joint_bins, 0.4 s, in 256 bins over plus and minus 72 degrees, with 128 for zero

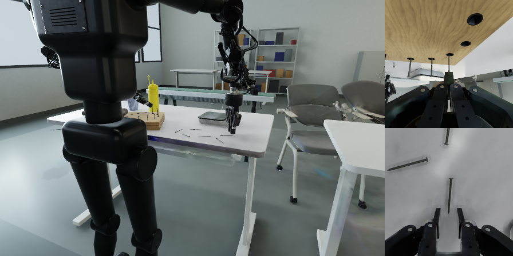R joints 72 -27 -53 52 25 18 -26, 339 -377 27, 0 1 -100, 83 55 1, 25. L joints -34 29 -16 -81 -53 6 1, 390 88 90, 51 -61 -61, 77 64 0, 2. Camera -575 -596 339, 87 39 -31, 41 -91 0

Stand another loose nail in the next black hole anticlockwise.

126 131 125 124 130 129 129 75 128 127 128 130 128 127 129 0
